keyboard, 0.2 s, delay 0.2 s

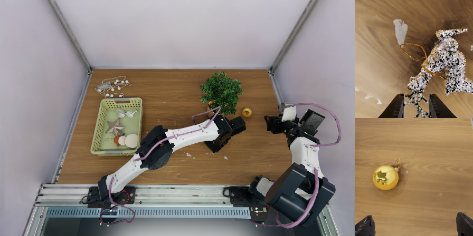R 435 713 421, -8 59 81, 100 1 9, 63. L 183 814 332, 11 98 15, 75 -18 64, 19. Camera 849, 0 86 51, 100 0 0

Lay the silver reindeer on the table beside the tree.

L> x3
